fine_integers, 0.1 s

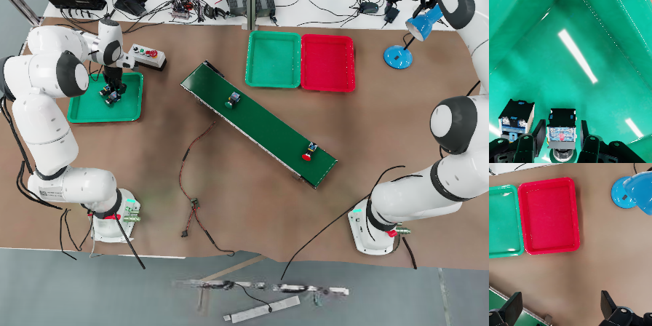R 575 -489 489, 5 8 -100, -12 -99 -9, 88. L 527 630 40, -33 26 -91, -62 -78 0, 42. Camera -217 -25 1213, 34 2 -94, 4 -100 -1
57519,-48944,48907,-30502,1886,-658,8800,52727,62951,4013,-27703,9682,6154,4219

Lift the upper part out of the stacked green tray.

57519,-48943,48907,-30502,1886,-658,8800,52738,62959,3353,-27688,9653,6165,4221
